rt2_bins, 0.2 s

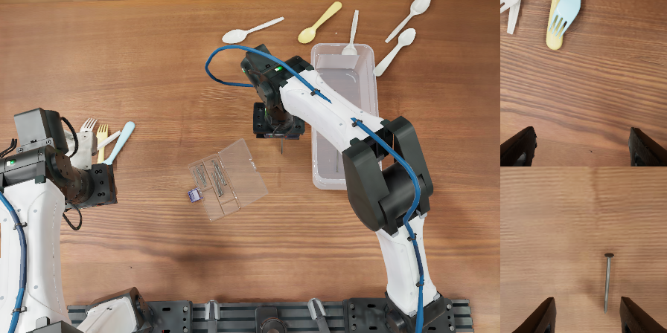R 380 -26 40, 2 2 -100, -4 -100 -2, 42. L 228 315 146, 15 3 -99, 16 -99 0, 60. Camera 33 31 901, 30 0 -95, -2 -100 -1

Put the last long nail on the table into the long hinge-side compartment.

0 128 128 124 129 128 128 145 128 128 128 128 128 128 93
